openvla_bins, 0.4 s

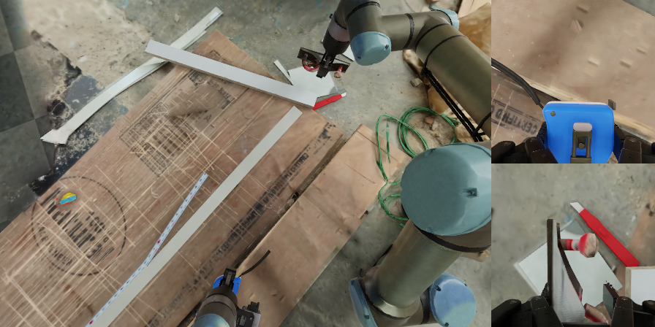R 257 -321 858, -2 24 97, -36 90 -23, 58. L -55 335 690, 0 17 99, -29 94 -16, 65. Camera 842, 0 -17 -99

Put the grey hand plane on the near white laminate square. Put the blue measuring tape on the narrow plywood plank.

132 132 172 128 129 128 52 180 158 161 128 128 128 73
